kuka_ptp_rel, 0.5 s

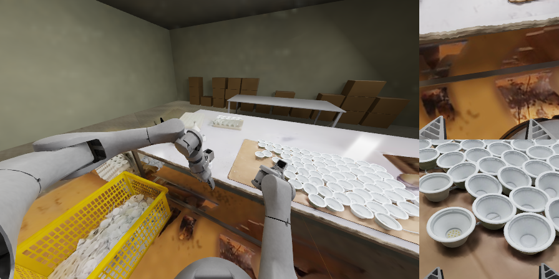R joints -54 23 4 -127 8 -57 -55, 525 -387 104, 51 -61 -60, -77 -64 0, 83. L joints -24 43 82 -109 -136 57 63, 486 39 110, 24 -17 -96, -59 -81 -1, 73. Base. Camera 45 24 646, 87 0 -50, 0 -100 0

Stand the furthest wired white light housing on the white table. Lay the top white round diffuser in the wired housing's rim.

R: GRIP(84.1)
L: GRIP(72.4)
SET_base({forward 23.7, left -5.2, turn_left 0.96})
